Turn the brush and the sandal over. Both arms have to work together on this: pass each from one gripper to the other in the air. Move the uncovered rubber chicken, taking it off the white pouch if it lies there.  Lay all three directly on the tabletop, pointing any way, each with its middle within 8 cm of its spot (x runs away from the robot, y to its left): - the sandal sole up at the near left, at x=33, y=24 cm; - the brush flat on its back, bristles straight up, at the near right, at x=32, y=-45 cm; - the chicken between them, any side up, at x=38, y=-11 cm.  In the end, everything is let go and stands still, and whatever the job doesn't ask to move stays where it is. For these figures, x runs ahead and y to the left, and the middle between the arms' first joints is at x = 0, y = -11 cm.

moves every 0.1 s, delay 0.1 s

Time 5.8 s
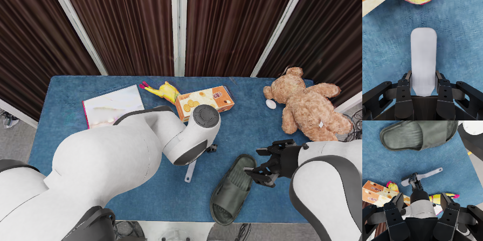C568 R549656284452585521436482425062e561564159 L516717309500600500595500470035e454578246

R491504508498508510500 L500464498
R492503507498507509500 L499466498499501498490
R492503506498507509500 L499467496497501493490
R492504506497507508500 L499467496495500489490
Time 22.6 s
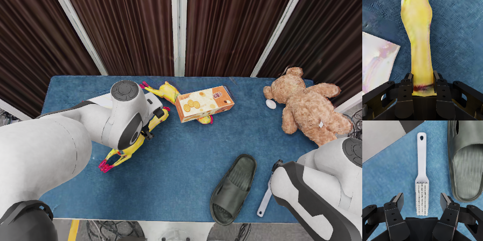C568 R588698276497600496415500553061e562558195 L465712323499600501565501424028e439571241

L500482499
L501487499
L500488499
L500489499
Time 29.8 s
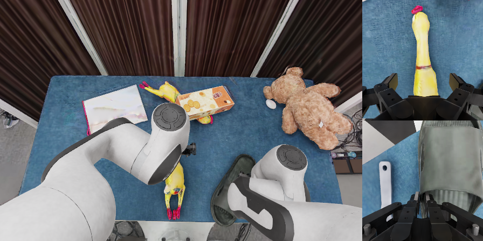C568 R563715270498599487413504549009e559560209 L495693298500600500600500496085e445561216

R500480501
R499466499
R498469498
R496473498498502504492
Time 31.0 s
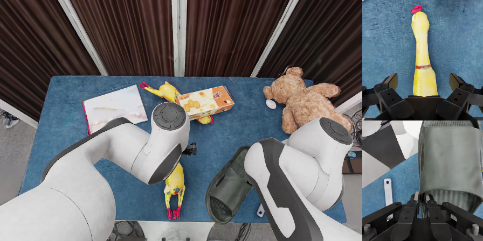C568 R556684272477595480419493559009e548559187 L495693297500600500600500497085e445561216

R475484499493506510492 L497486497500496499500
R475480502494505511492 L497486497501497499500
R476486505494505510492 L495480495501496499482
R471494501492506512492 L493474493500495500482
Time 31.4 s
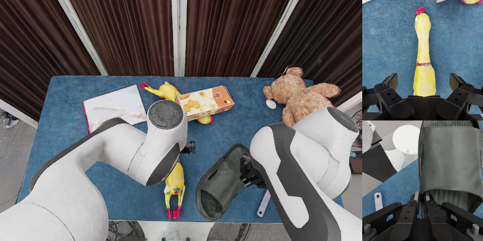C568 R548678272463589475425487565008e549559188 L494688297501600500600499502083e444560211

R476497501493504510492 L494474495500497500485
R478495504494504509492e503500516 L494474495500497500494
R474495502493506511492e504500517 L494475494500495499500
R475497502493504510492 L494476495500496499500
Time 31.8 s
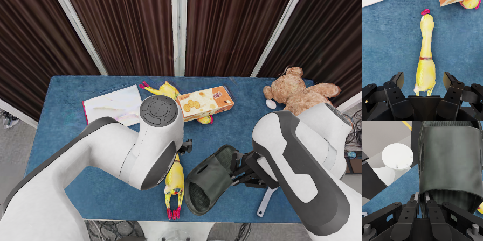C568 R538677273448580470433484572008e552559195 L491677294502600501600498507066e441559201

R478499504493504509492 L495473494500497499500
R473497503491505511492 L494474494499496499500
R476496502493504510492 L494476496500496499500
R477498503493503509492 L494472495500496500500
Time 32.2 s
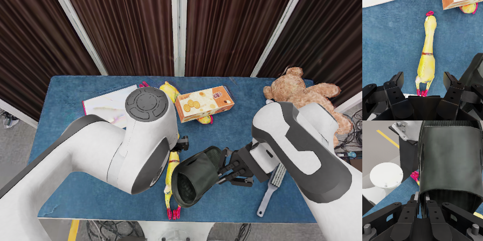C568 R528677274435568466441483579008e556559203 L489665292503600501599497513066e439558192

R473496503492505511492 L495473494500495499500
R475496502493504510492 L495475496500496499500
R477498503493503509492 L493474495500497499500
R474495503491503511492 L493473494499496500500
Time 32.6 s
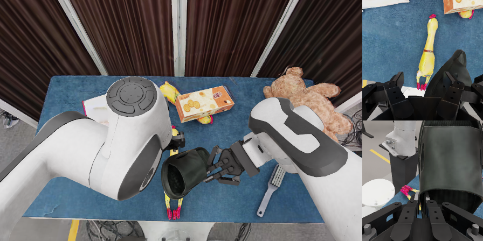C568 R519677275425556464447484584008e559560210 L487655290504600502598496518066e437559184

R475496503492503510492 L494475496500496500500
R477499504492503509492 L495473495500496499500
R476495503492503509492 L495476495500496499500
R476495503492502509492 L494475496500496499500
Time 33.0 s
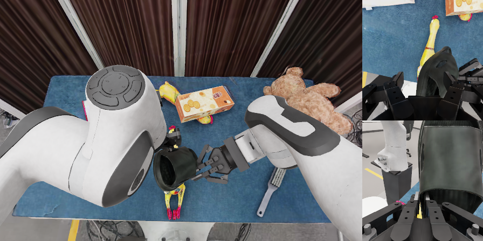C568 R509676277416539462455488588008e564563220 L484643288504600502597495523066e435560178

R481498503493502508492 L495478496500496500500
R485496502494502508492 L496485497
R486495501495501507492 L497486498500498500500
R488496501496501505492 L496488498500497499500
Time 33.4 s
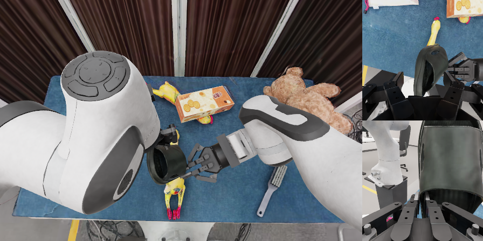C568 R501676278411525461458492591008e567567227 L482634286505600502596495527066e434561174

R490496502497501504492 L497490498
R492496501498501503492 L498493499
R492496501496501505492 L499494500500498500500
R492496501493501508492 L498494500500497500500
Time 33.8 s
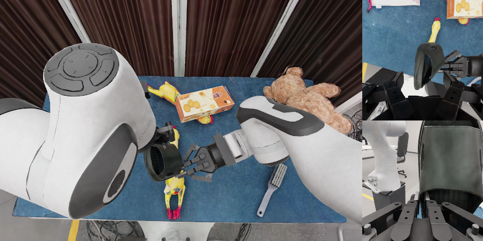C568 R498676278410520462460494591008e568569230 L482631285505600502595494529066e434562172

R493497501493501509492 L497493499500496499500
R495497502494501508492e502510516 L498493499500497499500
R497495501497501504492e496503505 L499496500
R497495501
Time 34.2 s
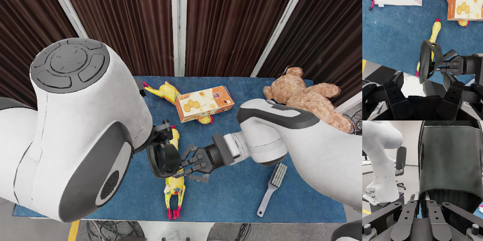C568 R496676278408507463462499593008e571573237 L481628285506600502594493533066e434562171

R498496500
R500496500
R500496500
R499496500
R500497500
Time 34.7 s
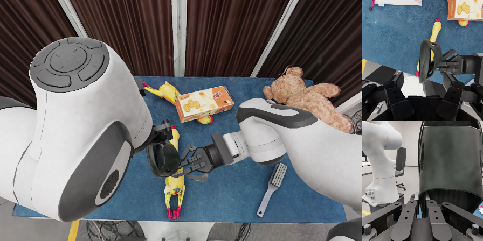C568 R495676279407506463462499593008e570573237 L481628285506600502594493533066e434562171

hold
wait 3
L502509499501500501500
L503518498502500502500
L504530498502499502500
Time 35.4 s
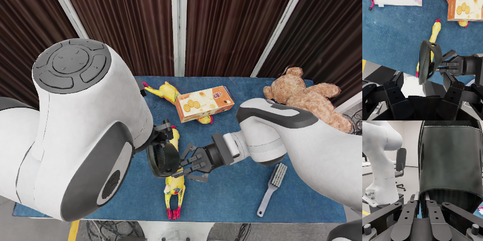C568 R495675278407505463463499593008e569573236 L481628285506600502594493534066e434562171

L502534500502499501500
L500529501
L501523501
L501512500500501500460
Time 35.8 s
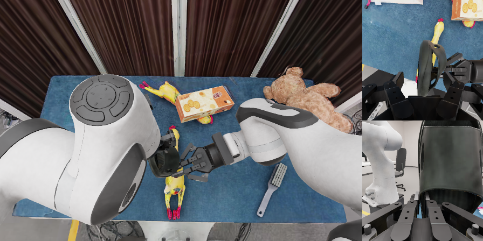C568 R495675278407505463463499593008e569573236 L482642285504600505594495534066e435562171

L501506500500501500460
Re494500501 L500501500500500500460
Re494500501 L500501500500500500460
L500501500500500500460
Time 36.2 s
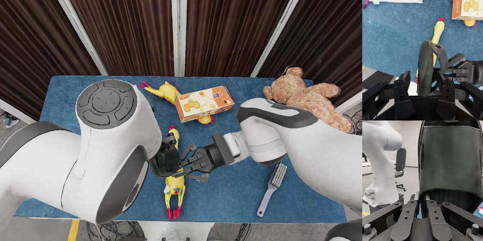C568 R496675279407505463463499593008e569573236 L482644285504600505594495534039e435562172

L500501500500500500465
L500500500500500500474
R498500498 L501500500500500500483
R498500498 L501500500501500499485
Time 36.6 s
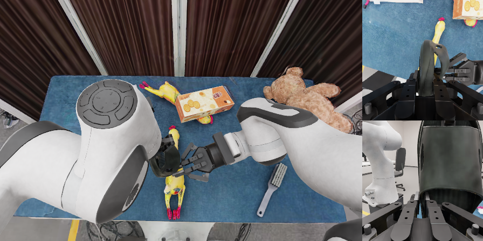C568 R496675279407506463463499593008e568573236 L482645285503600504594495534015e435562172

R498500499 L502499501501500499485
R499499499500499500539 L502499501501500499485
R499499499500499500539 L502499501
R501500500500499500536 L502500501
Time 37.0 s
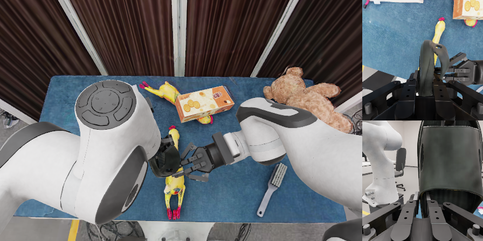C568 R496675279407506463463499593011e568573236 L482645285504600504594495534015e435562172

R504500502500500500527
R516499508500500500518 L499501498499500503490
R527499513500501500509 L496500498498501506490
R537499514 L485499500496502513490
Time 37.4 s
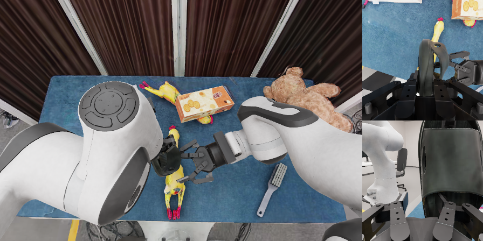C568 R498674280408505462462499592047e569573237 L483645285502600505594496533014e436562173

R538500511 L477498501495503518490
R536499507e505503503 L474498501495503520490
R536497505e503501501 L475498500496502518490
R525498502 L481498499497501512490
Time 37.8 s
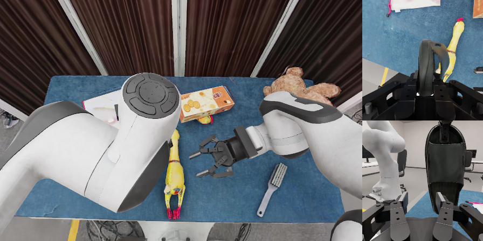C568 R511673283407505463463499593047e573574237 L477645285482598500594517529014e439561177

R526498502 L480498500496502512490
R531498502 L476497500495502516490
R528498503 L481497501496501513490
R528498503 L481497502496501512490
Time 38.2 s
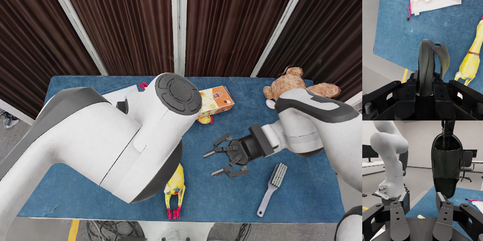C568 R522672284408505462462499593047e574574237 L469645284463593495590537525014e441560181

R528500502 L473497500495502516490
R536498503e505504505 L470498499493503520490
R538497503e505505505 L473500502494503519490
R529499502 L473510501494502519490
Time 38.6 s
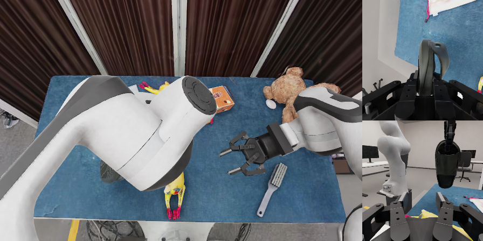C568 R536669284407505463463499593047e578575237 L460645284442581490579559517014e443559189

R524500503 L474521501494501517490
R519501502 L481520501496500512490
R517501501 L483519502497501510490
R514501500 L482519501497502511490
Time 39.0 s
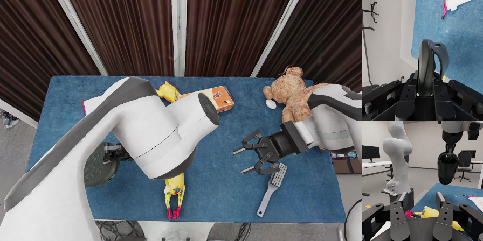C568 R544669285407505463463499593047e580576238 L452654284427567486566574511014e445559201

R516500501 L481529499496501513490
R514500501e497503505 L486521501497500509490
R513501501e496503506 L486516503497500508490
R511502501 L484516502497501510490
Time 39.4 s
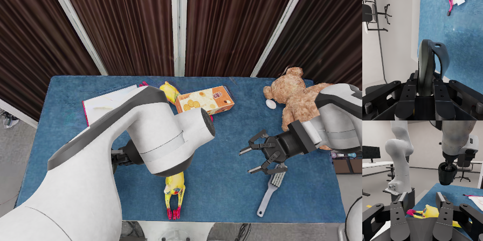C568 R549668285407505462462499593047e580577238 L447665284419557484557582506014e446561213

R513501502 L482529500496501513490
R513501500 L486523502497500509490
R511501500 L487516504497500509490
R510502501 L486515504497501510490
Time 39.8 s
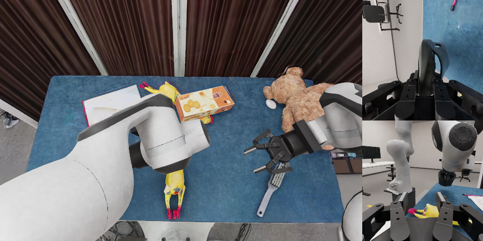C568 R552667285407505463463499593047e580577239 L442676283413545481546589501014e446565228

R513502501e498504506 L484529501495501513490
R511502501e496504506 L488524502497501509490
R508502501 L491515506497501509490
R507501502 L494510505497501510490
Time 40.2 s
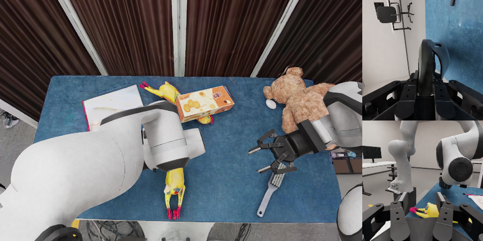C568 R555667285407505462462499593047e579578240 L438687283408534480535594495014e447572241

R510501501 L494519502496501512490
R510501500 L494519503497500509490
R507502500 L494508505499500504490
R506502500e495503505 L496501505
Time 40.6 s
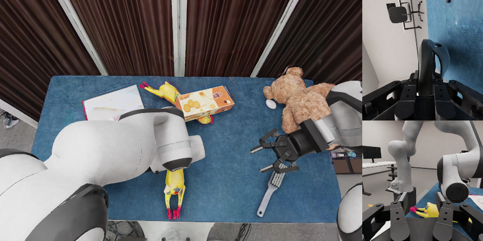C568 R557667286407505463462499593047e580579241 L437695283405521479524597490014e451583253

R506502500e494503506 L496504503
R505502500 L495506502
R505503501 L496506503
R506502501 L497502504
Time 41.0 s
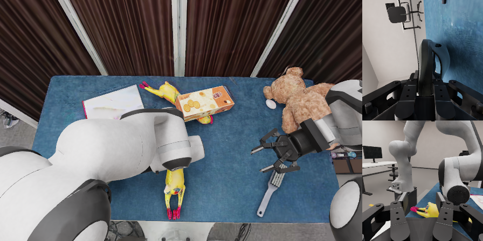C568 R557667286408505462462499592047e578579242 L437698283405522479524597490014e451584254

R506502501 L497502504
R505502500 L496504504
R505502500 L496505504
R505502500e496503505 L496503503
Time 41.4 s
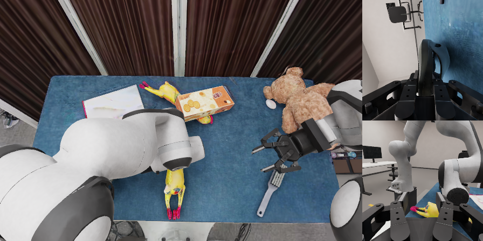C568 R558667286408505462462499593047e578579242 L437700283405521479524597490014e452585255

R505502500e495503505 L495501503
R503502501 L495500503
R503503501 L495500503
R504502500 L495500503
